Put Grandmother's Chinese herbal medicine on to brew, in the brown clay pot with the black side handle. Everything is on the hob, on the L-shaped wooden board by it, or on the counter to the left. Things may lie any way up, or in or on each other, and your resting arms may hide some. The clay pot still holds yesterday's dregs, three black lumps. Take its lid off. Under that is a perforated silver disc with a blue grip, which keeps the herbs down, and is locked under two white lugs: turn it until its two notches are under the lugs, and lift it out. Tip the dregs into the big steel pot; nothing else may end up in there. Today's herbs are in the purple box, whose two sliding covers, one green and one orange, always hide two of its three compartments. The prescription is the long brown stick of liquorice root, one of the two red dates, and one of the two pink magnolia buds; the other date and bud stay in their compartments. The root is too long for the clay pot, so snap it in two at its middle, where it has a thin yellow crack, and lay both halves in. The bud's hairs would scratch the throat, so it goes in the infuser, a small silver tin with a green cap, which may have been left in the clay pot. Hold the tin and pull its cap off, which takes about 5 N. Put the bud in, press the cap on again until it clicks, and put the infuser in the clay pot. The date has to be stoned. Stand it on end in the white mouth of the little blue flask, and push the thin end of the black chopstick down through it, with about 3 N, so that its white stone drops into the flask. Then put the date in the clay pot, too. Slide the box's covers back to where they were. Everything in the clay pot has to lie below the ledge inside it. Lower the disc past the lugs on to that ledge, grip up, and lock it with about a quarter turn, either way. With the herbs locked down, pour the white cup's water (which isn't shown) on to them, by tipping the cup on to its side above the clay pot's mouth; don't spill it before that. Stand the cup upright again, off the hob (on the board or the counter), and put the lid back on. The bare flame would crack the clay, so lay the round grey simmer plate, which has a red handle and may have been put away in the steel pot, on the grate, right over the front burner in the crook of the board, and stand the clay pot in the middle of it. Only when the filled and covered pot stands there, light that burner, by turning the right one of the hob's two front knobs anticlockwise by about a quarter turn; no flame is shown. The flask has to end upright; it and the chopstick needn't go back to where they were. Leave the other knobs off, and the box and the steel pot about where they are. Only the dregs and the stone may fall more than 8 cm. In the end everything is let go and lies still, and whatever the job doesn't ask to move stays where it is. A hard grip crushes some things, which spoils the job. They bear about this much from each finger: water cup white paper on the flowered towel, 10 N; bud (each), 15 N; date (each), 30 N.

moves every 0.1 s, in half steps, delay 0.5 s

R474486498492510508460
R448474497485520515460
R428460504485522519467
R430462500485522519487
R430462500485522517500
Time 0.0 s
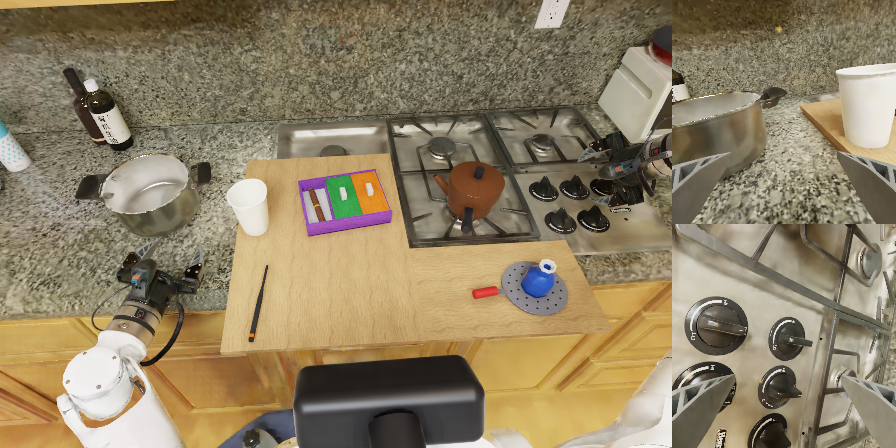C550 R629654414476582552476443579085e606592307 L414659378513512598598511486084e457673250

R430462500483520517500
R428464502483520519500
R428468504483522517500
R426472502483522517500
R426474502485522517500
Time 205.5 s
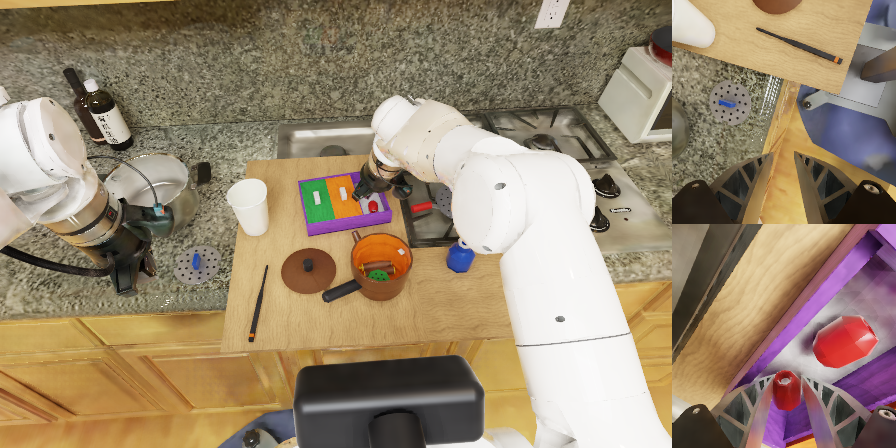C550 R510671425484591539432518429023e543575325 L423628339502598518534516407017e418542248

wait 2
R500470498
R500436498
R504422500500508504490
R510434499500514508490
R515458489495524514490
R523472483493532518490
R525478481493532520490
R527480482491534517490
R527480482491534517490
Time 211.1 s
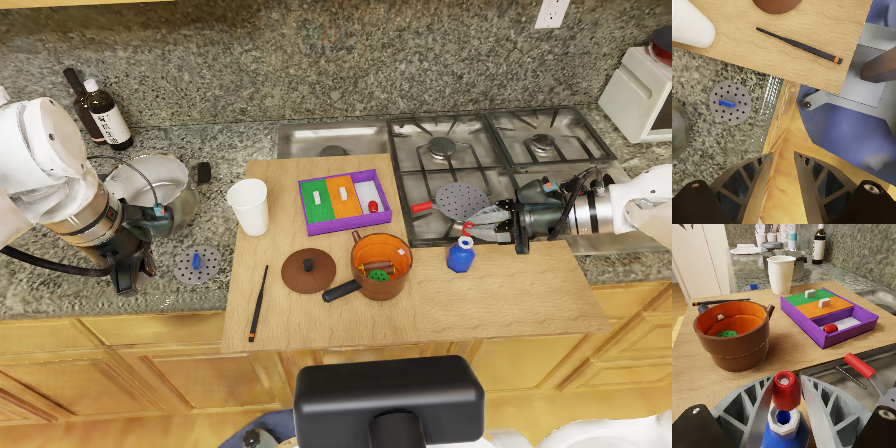C550 R556647375413543523527502596023e612574290 L423628339502598518534516407017e418542248

hold
hold
hold
hold
hold
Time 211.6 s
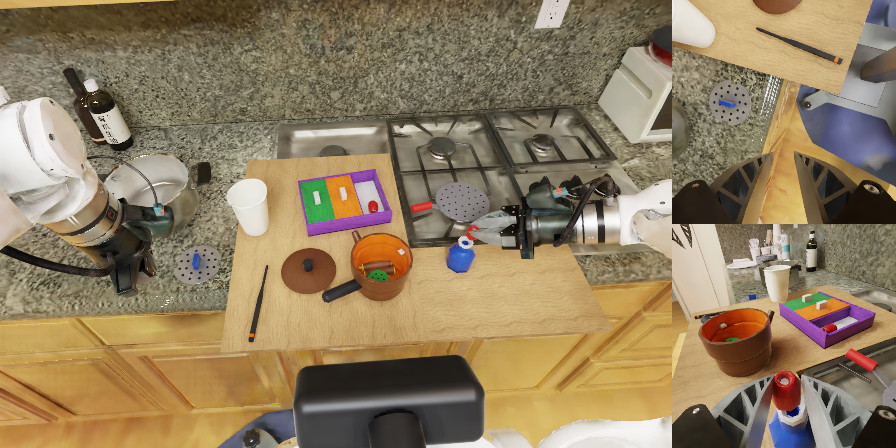C550 R557647373411538526531508595023e614577288 L423628339502598518534516407017e418542248

R496510502500498500490
R492516504498496500490
R492520504496496498490
R494516504
R496514502
R498512502500498498490
R498512502
R498512502
R500510502
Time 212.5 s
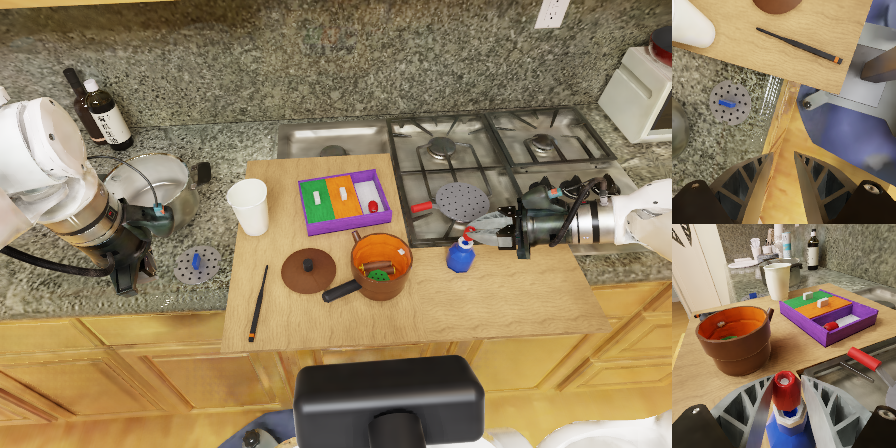C550 R556649374411539524529509595023e613577291 L423628339502598518534516407017e418542248

R500504502
hold
hold
hold
L508510500500516504509
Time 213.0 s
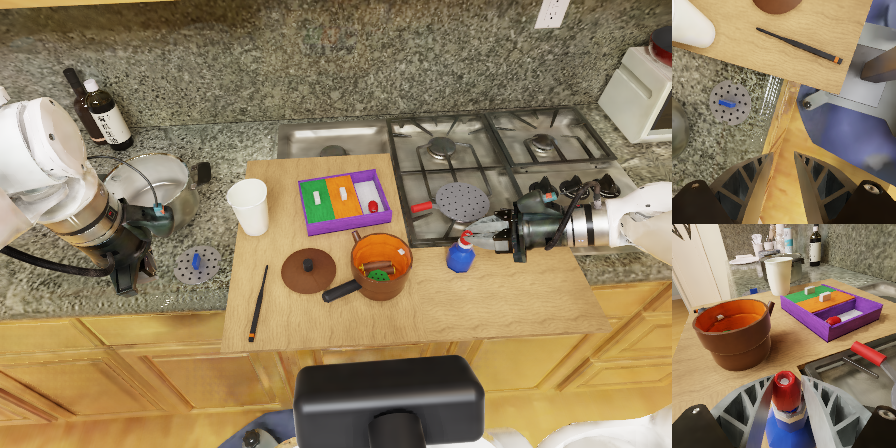C550 R555652374411539523529509595023e612578292 L423628339502598518534516407017e418542248

L516520503502532506509
L522524503502538506505
L524524501500538508500
L524524501500536508500
L524524503502536508500
L522524503502538508500
L522524501500538506500
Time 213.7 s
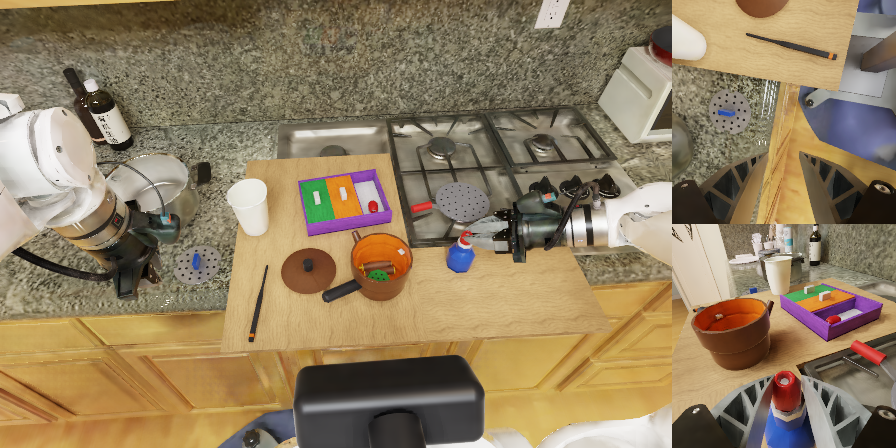C550 R555652374411539523529509595023e612578293 L425630339502598519519518403025e417542248

L522524503500538506500
L524524503502538508500
L524526503502536508500
L524526501500536506500
L524524501500538506500
